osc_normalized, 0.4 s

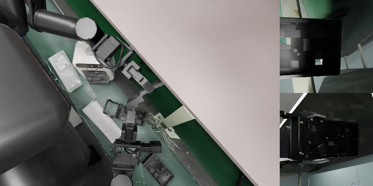R 234 -28 272, 66 64 39, 22 34 -92, 92. L 323 -30 295, 13 -98 -17, -20 -20 96, 78. Camera 191 -128 841, 17 21 -96, 78 -63 0

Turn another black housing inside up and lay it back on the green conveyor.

[0.000, 0.000, -0.002, -0.001, -0.002, -0.001, 0.35, 0.005, 0.003, -0.003, 0.000, 0.000, 0.000, 0.15]
